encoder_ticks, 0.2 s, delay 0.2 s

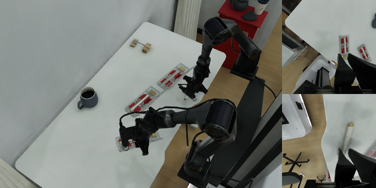R joints 50 134 -38 -75 15 43, 181 -168 20, 12 -24 -96, 98 -12 15, 26. L joints 8 76 -30 2 32 -39, 233 338 217, 25 3 -97, 67 -72 15, 24. Camera -26 742 1232, 30 -50 -82, -86 -51 0
2613,3571,1617,1200,2221,2535,26,2142,2911,1702,2072,2417,1601,24

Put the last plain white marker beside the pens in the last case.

2609,3587,1611,1147,2218,2583,25,2142,2911,1702,2072,2417,1601,24
